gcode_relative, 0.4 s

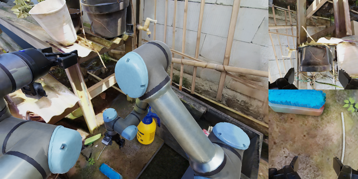R 382 37 86, 0 0 -100, 82 58 0, 72. L 408 149 758, 78 -60 -19, 62 79 5, 88. Camera -86 138 961, 68 -35 -65, -46 -89 0

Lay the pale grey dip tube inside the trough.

T1 G91 G1 X48.4 Y68.7 Z-56.9 A0.2 B-0.3 C1.5 S72.1
